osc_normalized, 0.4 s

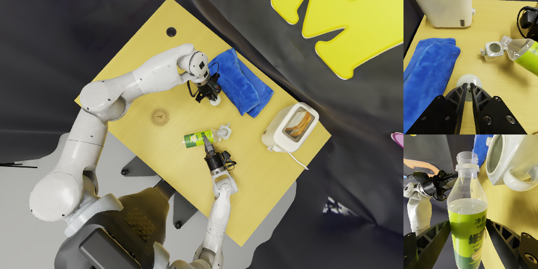R 376 24 105, 45 89 -11, -8 -9 -99, 63. L 553 110 131, 3 -47 -88, -100 -6 0, 7. Camera 351 11 905, 4 4 -100, 66 -75 0

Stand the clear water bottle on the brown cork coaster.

[0.018, 0.032, -0.010, 0.020, 0.067, -0.017, -0.35, 0.002, 0.001, 0.004, 0.001, -0.002, 0.000, 1.00]
